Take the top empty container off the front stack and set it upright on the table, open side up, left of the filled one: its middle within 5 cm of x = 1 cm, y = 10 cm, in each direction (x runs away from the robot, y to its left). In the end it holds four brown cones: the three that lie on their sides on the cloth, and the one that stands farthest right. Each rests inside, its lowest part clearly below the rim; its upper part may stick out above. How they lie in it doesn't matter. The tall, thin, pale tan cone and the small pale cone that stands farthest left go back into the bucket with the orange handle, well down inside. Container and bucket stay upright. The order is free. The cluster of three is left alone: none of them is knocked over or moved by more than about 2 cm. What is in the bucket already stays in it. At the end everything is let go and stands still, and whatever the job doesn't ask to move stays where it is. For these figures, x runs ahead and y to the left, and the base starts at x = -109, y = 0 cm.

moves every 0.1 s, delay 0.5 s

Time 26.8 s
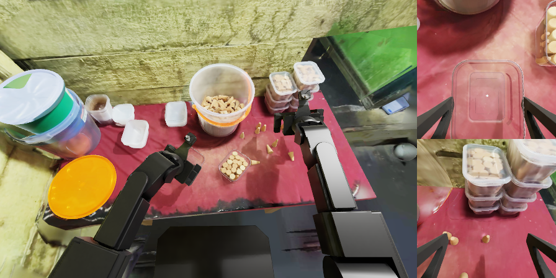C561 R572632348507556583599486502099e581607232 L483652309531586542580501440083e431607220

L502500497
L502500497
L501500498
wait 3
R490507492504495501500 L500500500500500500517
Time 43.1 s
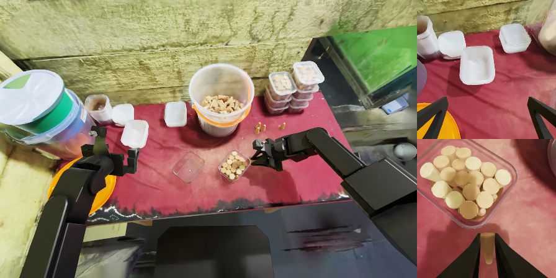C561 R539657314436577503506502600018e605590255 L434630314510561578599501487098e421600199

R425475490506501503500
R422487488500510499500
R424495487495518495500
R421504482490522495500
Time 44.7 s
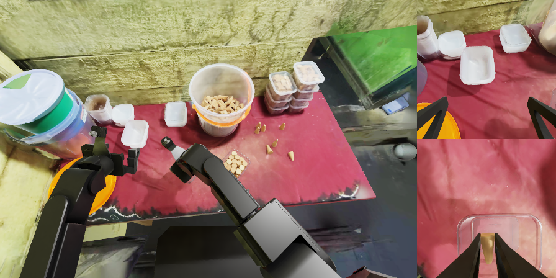C561 R479657306471593521562501578017e550609242 L434630314510561578599501487098e421600199

R506503502
R505503501
R502501500
hold
hold
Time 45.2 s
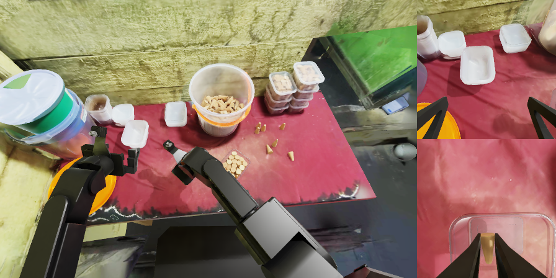C561 R479658306472594521562501578017e551608242 L434630314510561578599501487098e421600199

hold
R500499501500500500514
R500499501500500500514
R500499500500500500510
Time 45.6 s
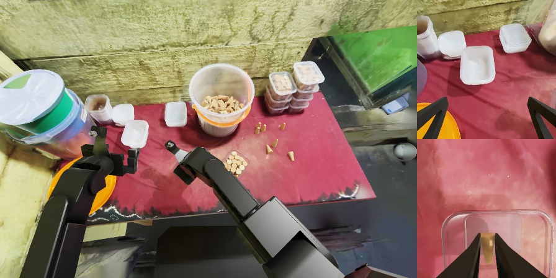C561 R481659306473594521562500578017e551608243 L434630314510561578599501487098e421600199

hold
hold
hold
hold
R500483499
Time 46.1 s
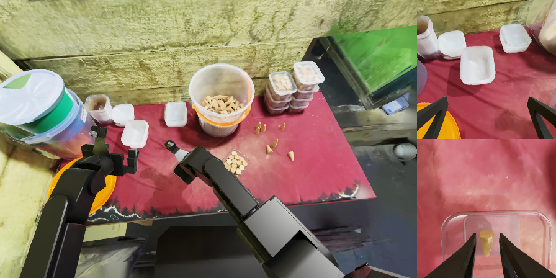C561 R481659307473594521562500578030e551608243 L434630314510561578599501487098e421600199

R500466499
R507448503503500503500
R516441505505500505500e524500501
R541450506508501503500e545499498
R562462507510500500500
R568470506510504502511
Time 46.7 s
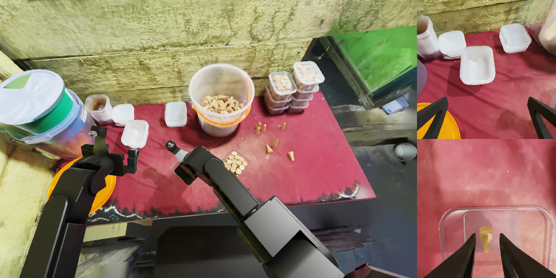C561 R483656306478596519562499578030e553608243 L434630314510561578599501487098e421600199

R568474506510508504511
R570485501508513505513
R572489501508517505507
R572493501505520506505
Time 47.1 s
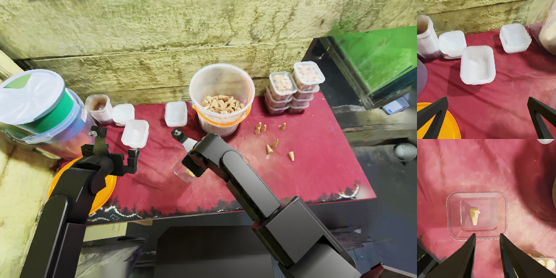C561 R496639308475594525561495579030e565608242 L434630314510561578599501487098e421600199

R572495501503521506500
R573500504502522505500
R573504503500522505500
R572511503498521505500
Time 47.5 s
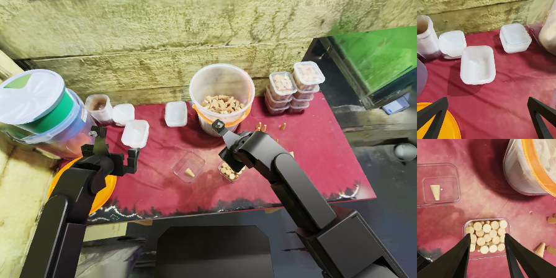C561 R523633312476588541573489567046e583606233 L434630314510561578599501487098e421600199

R574518505497521504500
R566532505495518502500
R556541504495515501500
R532545503495510502500
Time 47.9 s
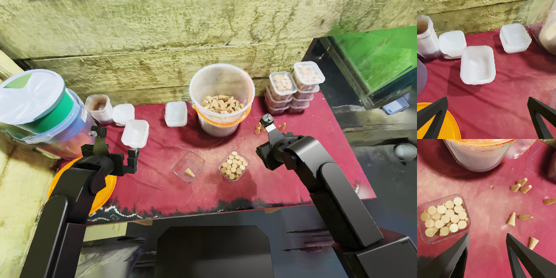C561 R550633315482585550590494544047e594603223 L434630314510561578599501487098e421600199

R516542504496507501500
R505525504498503501500
R499508503
R496501501
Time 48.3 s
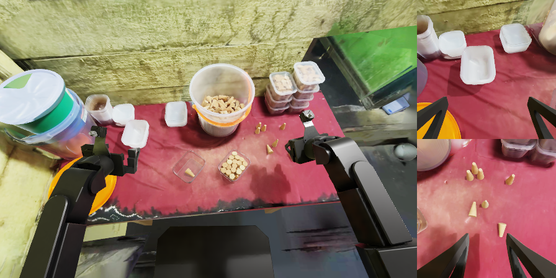C561 R573640320490585552597498523047e599600219 L434630314510561578599501487098e421600199

R496500501
R496500501
R496500501
R497500501
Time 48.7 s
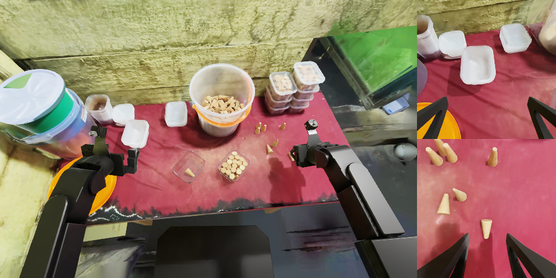C561 R579651320493586550599498517047e599600220 L434630314510561578599501487098e421600199

hold
hold
hold
hold
hold
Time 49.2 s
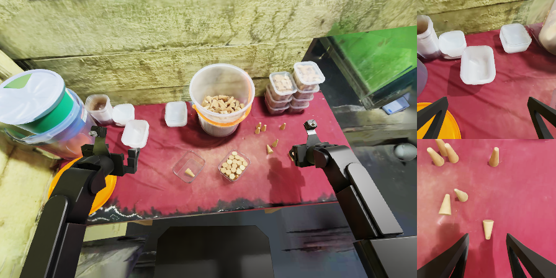C561 R578651320492586550599499517047e598601220 L434630314510561578599501487098e421600199

hold
R500507503500503500500
R501515505500505500500
R500519504499503500500
R501519502
R503516502
R501514503
R498512501
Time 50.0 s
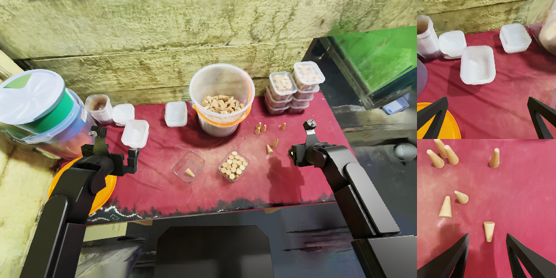C561 R578653322493586551599500514047e597601221 L434630314510561578599501487098e421600199

R498510500
R498506499499499500495
R499504500499499499495
R498501500499499499491
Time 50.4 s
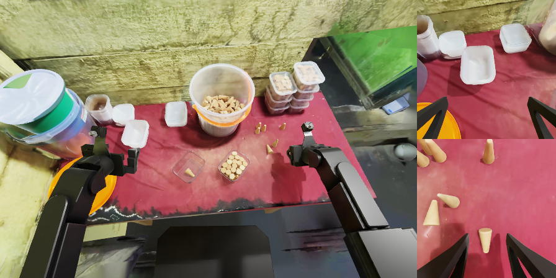C561 R580659324495586551599500511047e595602224 L434630314510561578599501487098e421600199

R498500500500499500491
R498500499500499500491
R498501498500499500491
R498500498500500500491
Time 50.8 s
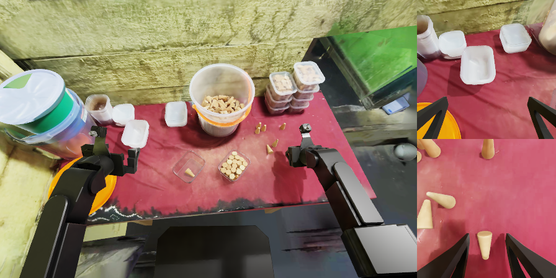C561 R580662324495586550599500511042e595602225 L434630314510561578599501487098e421600199

R499500498499500500491
R499500499499500500491
R499500500500500500491
R499499500500500500492
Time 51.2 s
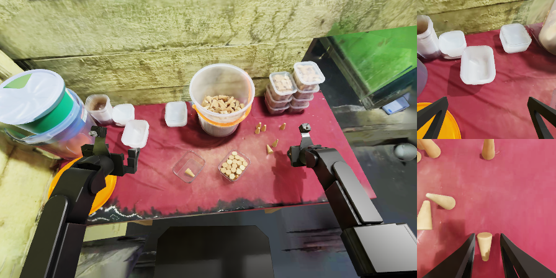C561 R579662324494586550599500511028e595602225 L434630314510561578599501487098e421600199

R500500499500500500495
R500499500500500500495
R498484499500500500505
R496469500
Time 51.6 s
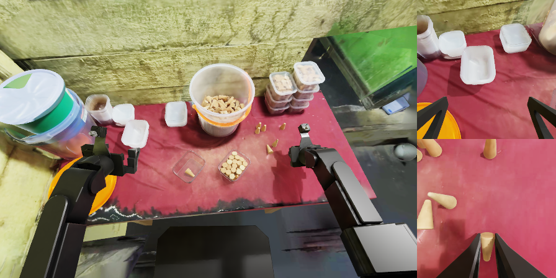C561 R579662324494586550599500512017e595602225 L434630314510561578599501487098e421600199

R478455501505500500500
R461450498508500500500
R439459492509495501500
R427467491509491502500
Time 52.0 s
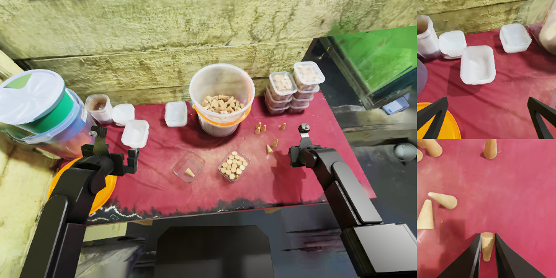C561 R579662323494588548599500512017e594603225 L434630314510561578599501487098e421600199

R428474490507490501500
R429478490507489500500
R428484489504487500500
R428489487501486500500
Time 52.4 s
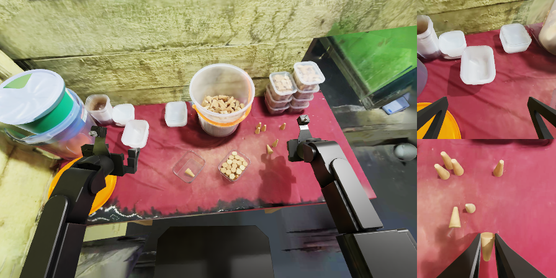C561 R566646324495584554599498513017e589604223 L434630314510561578599501487098e421600199

R429492489500486500500
R429493492499486500500
R428498494496487499500
R430503497495488499500
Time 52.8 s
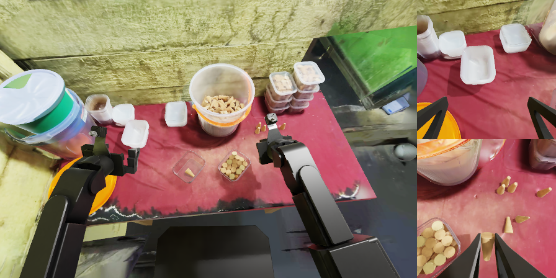C561 R539639321487580559596495527017e578608222 L434630314510561578599501487098e421600199

R433516495493491500500
R438526493492493499500
R455536494493496499500e480497523
R471542497496498499500e492496522
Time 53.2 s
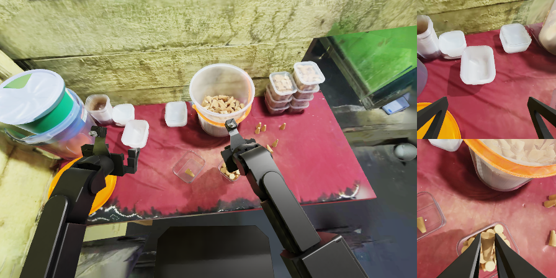C561 R511637315478581554590495544017e566610225 L434630314510561578599501487098e421600199

R493542499498498496500
R506540498497500496500
R506522499
R506509501e507499507
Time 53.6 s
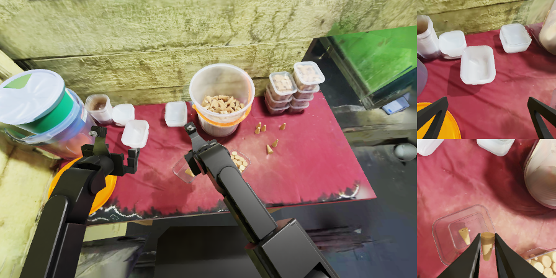C561 R485644313471585544585501553017e553610232 L434630314510561578599501487098e421600199

R505501504e507499507
R506501504
R510503503
R509503503
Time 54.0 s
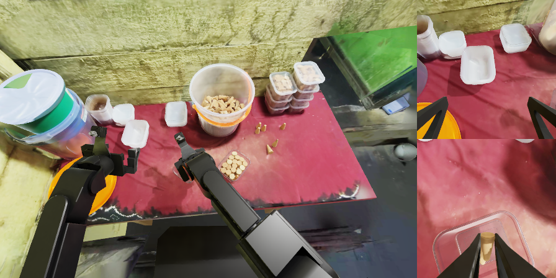C561 R482657311472586542584500555017e551610237 L434630314510561578599501487098e421600199

R507502503
R503501502
R502500501
hold
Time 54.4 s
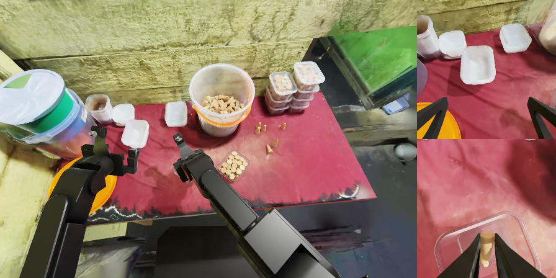C561 R481656312472586542584501554017e551609238 L434630314510561578599501487098e421600199

hold
hold
hold
hold
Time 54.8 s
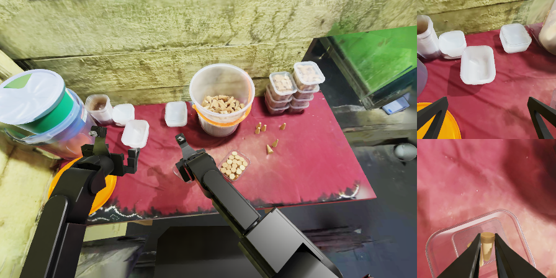C561 R483657312473586542584500554017e552609238 L434630314510561578599501487098e421600199

R500499500500500500514
R500500500500500500514
R500500500500500500510
hold
hold
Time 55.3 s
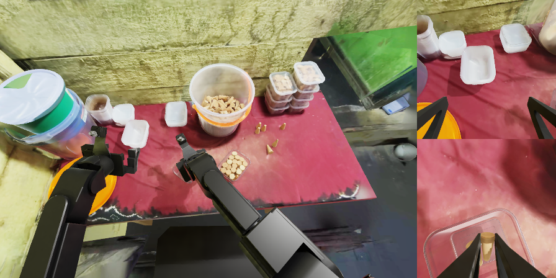C561 R483657312473586542584500554017e552609238 L434630314510561578599501487098e421600199

hold
hold
R501482500
R501465500
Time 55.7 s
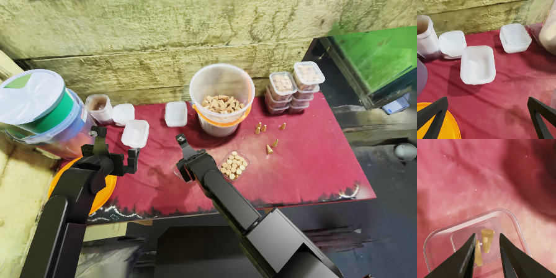C561 R483657312473586542584500554029e552609238 L434630314510561578599501487098e421600199

R516449507505500502500
R529442510508500503500e534499503
R554455512510501502507e554497498
R566465515512499501507
R569473516512500503515
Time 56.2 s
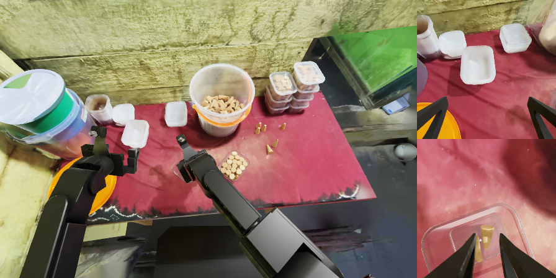C561 R485655311475589539584500554029e556609238 L434630314510561578599501487098e421600199

R573478517513502504512
R575487514510502503514
R574496509507501502508
R573500511506501502505
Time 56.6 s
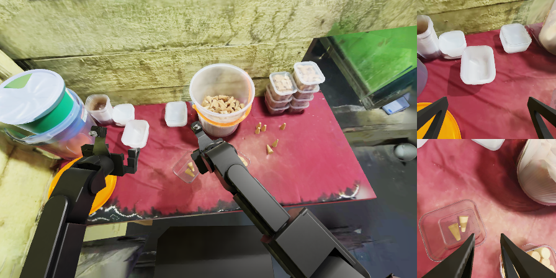C561 R502640315473584547584496555035e570608238 L434630314510561578599501487098e421600199

R574503513504501502500
R574511514500502502500
R577519516498503501500e532478498
R576523522497503500500
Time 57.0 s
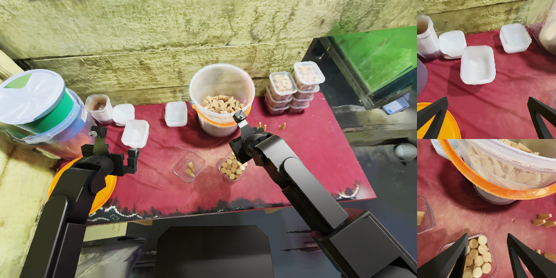C561 R530634324469574559585493553053e593602235 L434630314510561578599501487098e421600199

R574523528496504501500
R562528534496503500500
R551534534496503499500
R523538529496503499500
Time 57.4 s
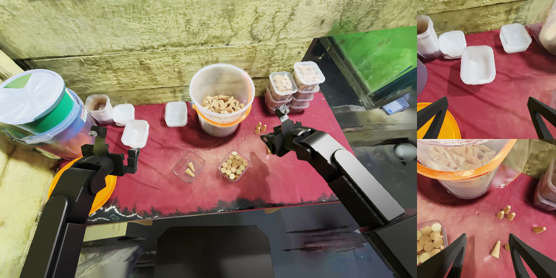C561 R556636330463569562584496554053e610593234 L434630314510561578599501487098e421600199

R502539522496502499500
R485528508496499501500
R484516499497498501500
R493505497
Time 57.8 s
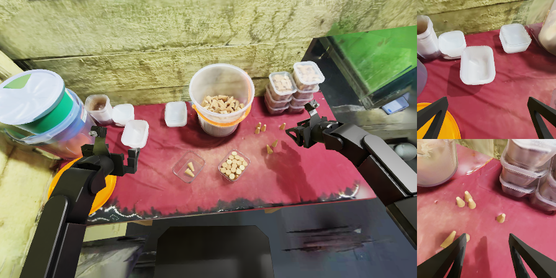C561 R580643344463569562586499552053e615587242 L434630314510561578599501487098e421600199

R496503497
R496503497
R495503497
R495503497
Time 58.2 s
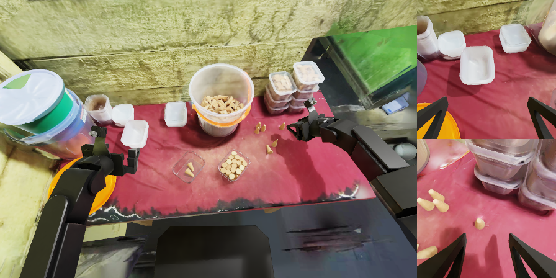C561 R580652350465571561587500550053e612586252 L434630314510561578599501487098e421600199

R497502498
R498502498
R499501498
hold
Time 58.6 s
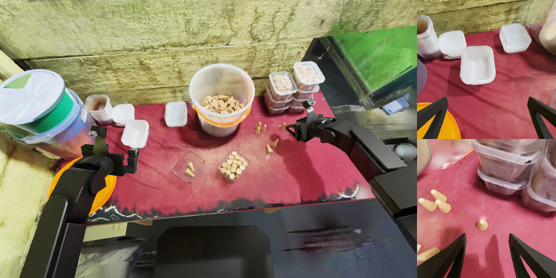C561 R581652350465571561587500550053e611586252 L434630314510561578599501487098e421600199

hold
R494504504
R488509507
R486514509
R485510513
R492507514
R495508512
R495507509500501501495
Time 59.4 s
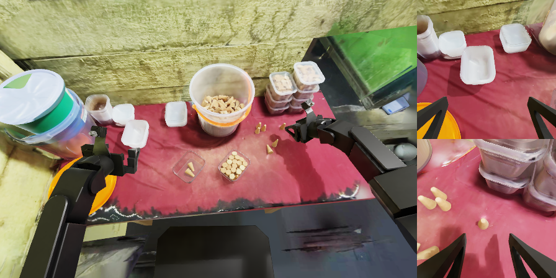C561 R580655349465572560586499551053e610587253 L434630314510561578599501487098e421600199

R495505507500501501495
R496502506500500500491
R496500506500500500492
R496497506500500501491
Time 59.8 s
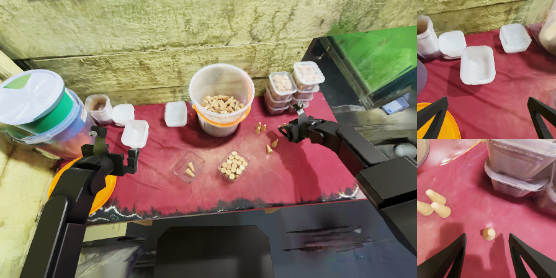C561 R576659353465572560586499551053e606588258 L434630314510561578599501487098e421600199

R495496505501500501491
R496497504501500501491
R496497504501500501491
R496497503500500500491
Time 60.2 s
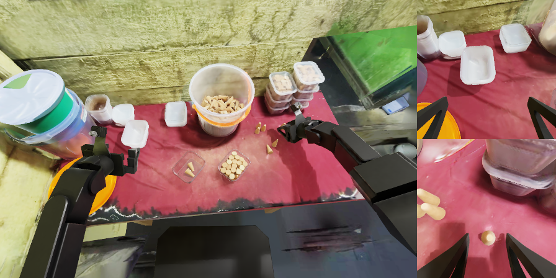C561 R576662354465572560586500550041e605588260 L434630314510561578599501487098e421600199

R497497503500500500491
R497496503501500501491
R498496503501500501491
R499498502500500500493
